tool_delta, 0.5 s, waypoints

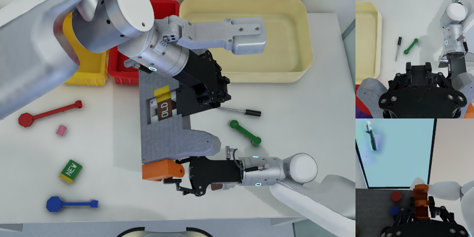R 10 661 148, -99 -11 -5, 4 7 -100, 24. L 95 536 269, 64 77 4, 4 1 -100, 24. Camera 857, 3 93 37, 100 -3 0

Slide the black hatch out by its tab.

R500500500500500500476 L504499502500499500476
